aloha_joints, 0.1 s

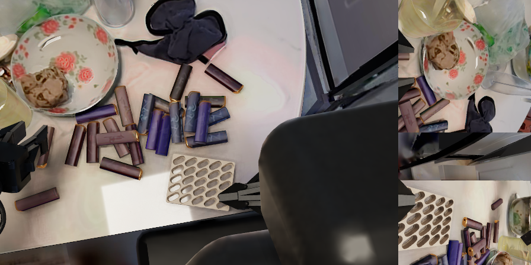R joints 22 -34 41 -121 15 17 36, 139 44 30, 8 82 -56, 100 -9 1, 0. L joints 70 56 36 -133 57 25 0, 282 352 111, 62 -28 -73, -33 -94 8, 33. Camera 69 109 874, 22 -3 -97, -15 -99 0
[1.221, 0.978, 0.628, -2.315, 1.003, 0.441, -0.009, 0.31, 0.391, -0.586, 0.714, -2.117, 0.259, 0.297, 0.620, 0.00]

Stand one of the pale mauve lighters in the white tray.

[1.223, 0.932, 0.533, -2.258, 0.898, 0.313, -0.023, 0.32, 0.392, -0.585, 0.714, -2.109, 0.263, 0.311, 0.618, 0.00]
